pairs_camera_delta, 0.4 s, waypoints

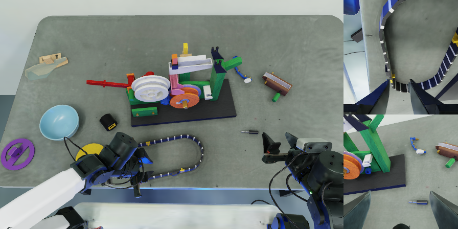R 286 59 686, -22 -59 77, 96 2 29, 69. L -65 161 773, 52 20 83, -17 -93 34, 24. Camera 851, -1 -43 -90

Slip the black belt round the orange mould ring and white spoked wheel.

R: position x=+0 y=+0 z=+0 rotation rx=+0.0 ry=+0.0 rz=+0.1 grip=+1 | L: position x=+0 y=+21 z=+10 rotation rx=-5.5 ry=-0.7 rz=+0.3 grip=+1
